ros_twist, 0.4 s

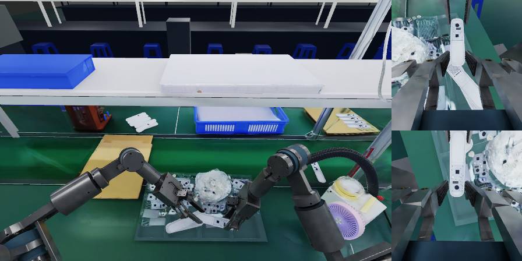R 373 -119 103, 7 24 -97, 97 -25 1, 38. L 401 -16 92, -17 -65 -75, -97 25 0, 35. Base. Camera 49 2 797, 78 0 -63, 0 -100 0

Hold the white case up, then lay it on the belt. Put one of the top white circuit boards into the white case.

right_twist: {linear: {x: 0.000, y: 0.000, z: 0.044}, angular: {x: 0.00, y: 0.00, z: 0.00}}
right_gripper: {position: 0.038}
left_twist: {linear: {x: 0.000, y: 0.000, z: 0.000}, angular: {x: 0.00, y: 0.00, z: 0.00}}
left_gripper: {position: 0.015}
cmd_vel: {linear: {x: 0.000, y: 0.000}, angular: {z: 0.000}}
